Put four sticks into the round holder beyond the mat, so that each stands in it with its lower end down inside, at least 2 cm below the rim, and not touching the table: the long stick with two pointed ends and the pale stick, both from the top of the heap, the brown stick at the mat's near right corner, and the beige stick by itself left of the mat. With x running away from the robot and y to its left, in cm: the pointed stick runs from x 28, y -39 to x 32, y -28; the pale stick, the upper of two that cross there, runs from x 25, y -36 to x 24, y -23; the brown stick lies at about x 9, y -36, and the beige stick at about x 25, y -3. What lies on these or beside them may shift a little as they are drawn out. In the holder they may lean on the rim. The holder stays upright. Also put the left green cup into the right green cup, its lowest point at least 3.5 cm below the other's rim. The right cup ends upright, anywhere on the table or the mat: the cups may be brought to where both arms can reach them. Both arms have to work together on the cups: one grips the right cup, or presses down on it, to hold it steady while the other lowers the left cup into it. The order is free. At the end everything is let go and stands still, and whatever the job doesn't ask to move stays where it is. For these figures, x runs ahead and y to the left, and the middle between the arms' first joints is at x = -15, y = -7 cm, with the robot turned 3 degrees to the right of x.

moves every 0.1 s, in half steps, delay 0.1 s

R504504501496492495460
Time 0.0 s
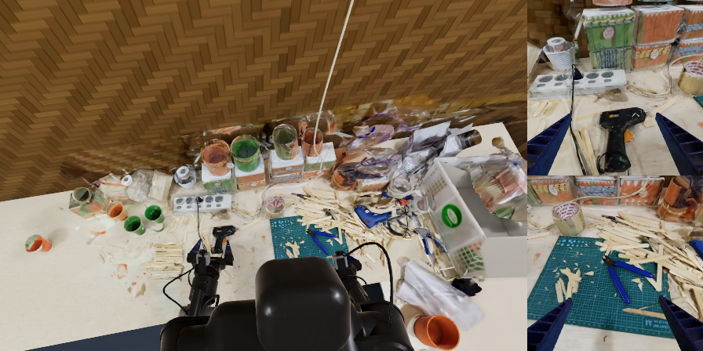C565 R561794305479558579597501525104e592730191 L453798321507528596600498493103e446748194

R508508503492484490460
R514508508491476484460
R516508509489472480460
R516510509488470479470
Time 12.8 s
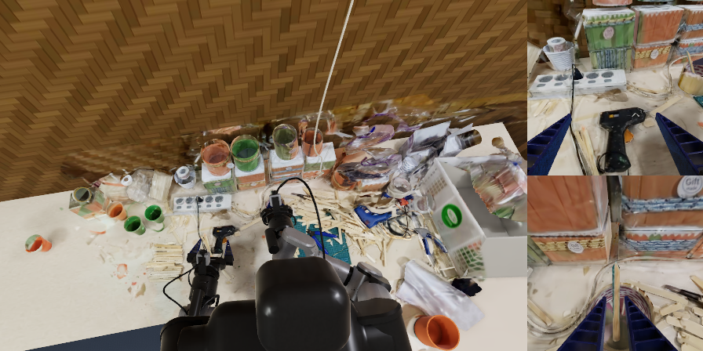C565 R511805363484555582598500519023e576754273 L453798321507528596600498493103e446748194

R505482479490516508500
R507472473485524511500
R516470470481528513500
R524472473481530513500e495494511
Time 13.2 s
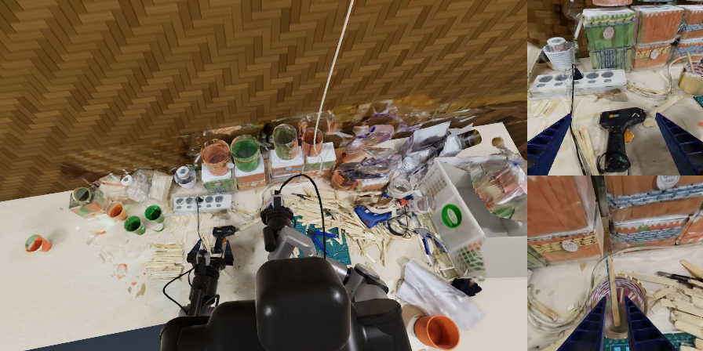C565 R514801358493563577600507503023e574754273 L453798321507528596600498493103e446748194

R530478477481530513500e500492517
R539484486484530513500
R544490489482530515500
R551500489481530513500
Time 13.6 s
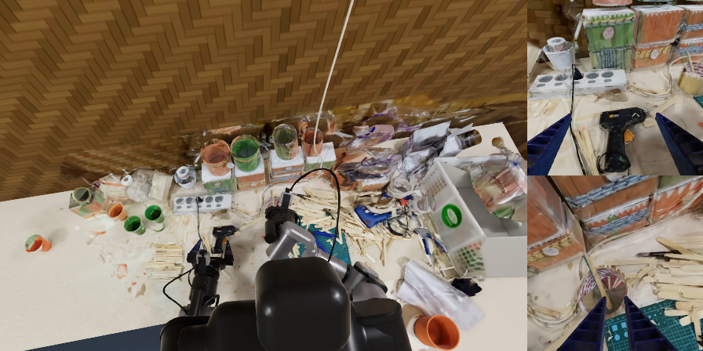C565 R521798353503573568597515479023e574753275 L453798321507528596600498493103e446748194

R555502494481532513500e517490517
R558504494480532515500e522488520
R562498499482530512500
R559500495481530513500
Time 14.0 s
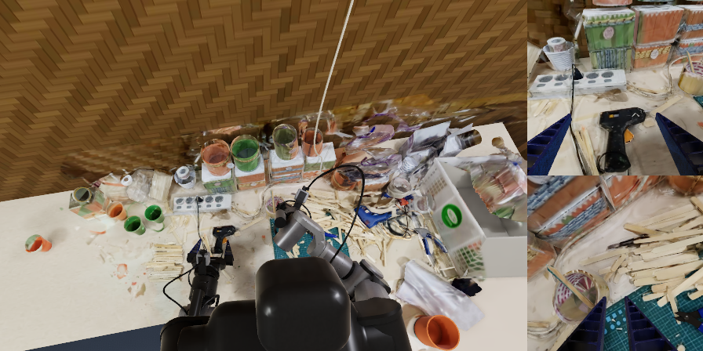C565 R533799352510583555588519456023e576752276 L453798321507528596600498493103e446748194

R558504494481530513500
R559504495481532513500
R561506493479532512500e528484519
R559506495479532512500e533480523
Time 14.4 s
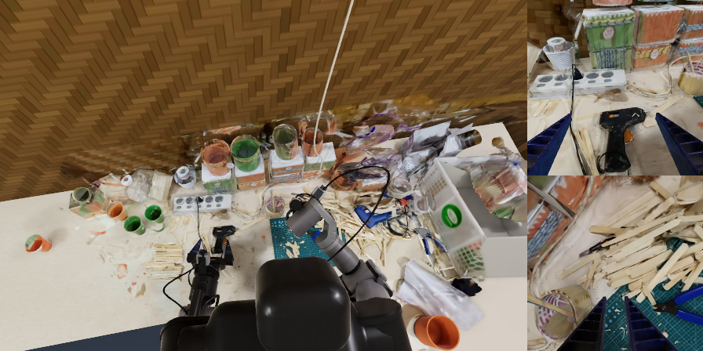C565 R544801350511591540573520435023e578751278 L453798321507528596600498493103e446748194

R562502499483530510500
R555508494482530512500
R555514494479532512500
R552520495479532512500e525482517
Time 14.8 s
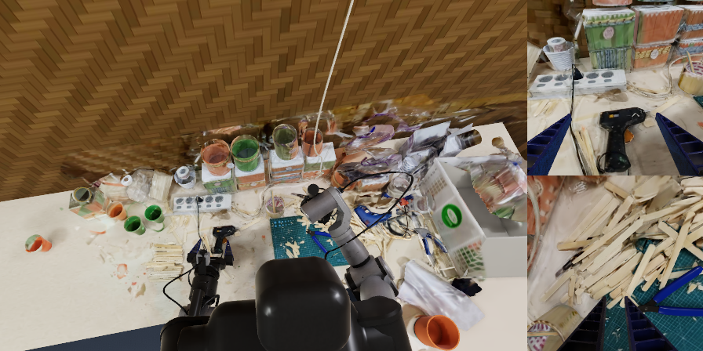C565 R555803349511596525556515418023e583748281 L453798321507528596600498493103e446748194

R549522495481532513500e529480518
R544526496482528512500
R531526497485524511500
R526520498487520508500
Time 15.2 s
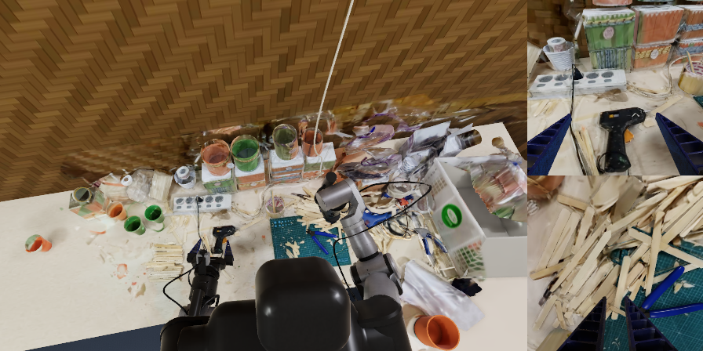C565 R563808348506599511537508408023e586746283 L453798321507528596600498493103e446748194

R520516499491516506500
R514514500494512505500e519484511
R510512500494510505500e521484512
R512510501494506501500
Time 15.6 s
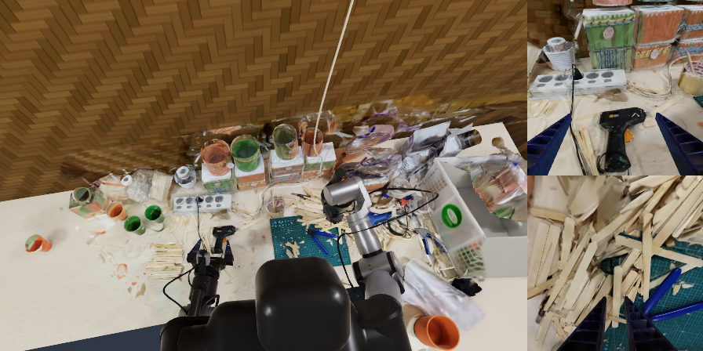C565 R567811347502600504528504404023e587744285 L453798321507528596600498493103e446748194

R506508499496506502500
R506508499495506504500
R506508499495508504500
R506508502498506503500e514488508
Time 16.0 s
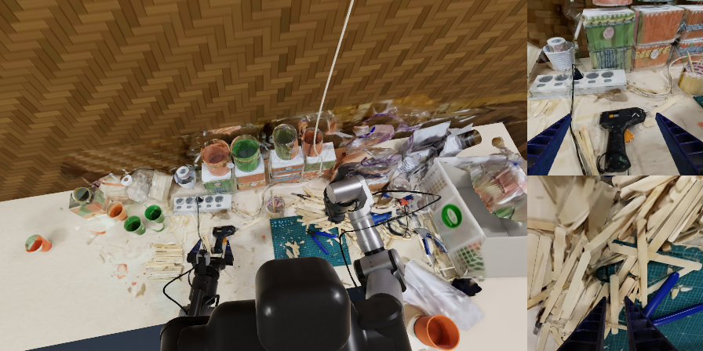C565 R568813347501600501524500403023e589742286 L453798321507528596600498493103e446748194

R502504501e514490505
R507500500
hold
hold
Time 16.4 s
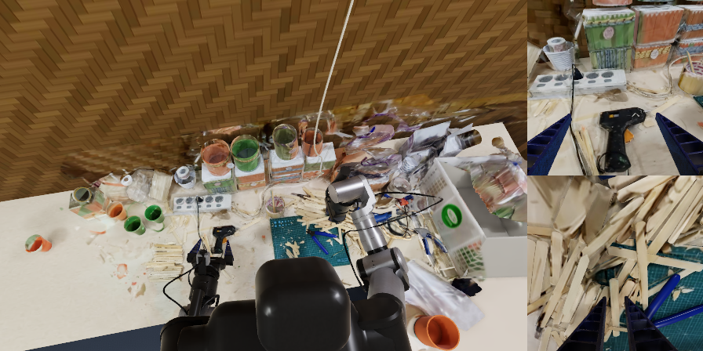C565 R568814347500600501522501403023e590742287 L453798321507528596600498493103e446748194

R497508500
R497514500
R498516499
R500514500
R500514500
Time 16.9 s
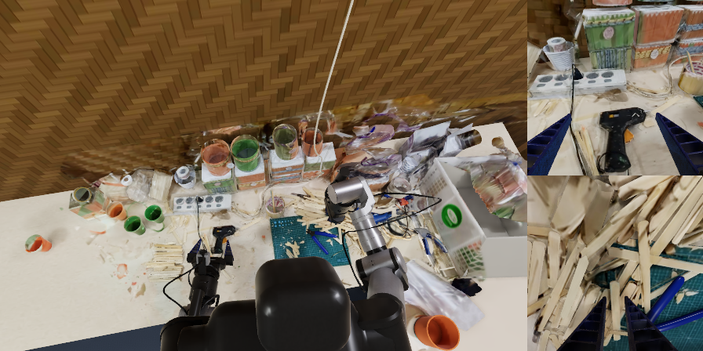C565 R568817347500600501522501403023e589742287 L453798321507528596600498493103e446748194

R500512500e505492506
R500512500e505492506
R502510501
R500504500
